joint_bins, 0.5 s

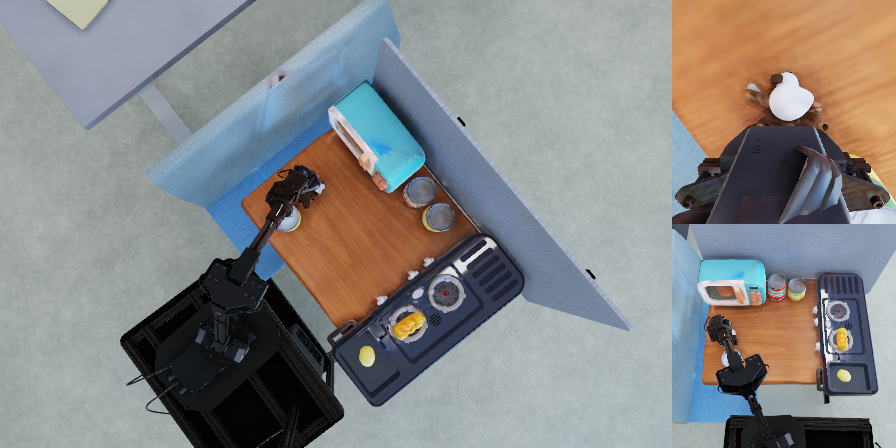R joints 23 30 2 2 56 47, 351 150 20, 0 0 -100, -45 -89 -1, 32. Camera 322 -1 1112, 3 3 -100, 75 -66 0

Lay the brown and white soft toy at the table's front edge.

109 122 127 130 138 52 131
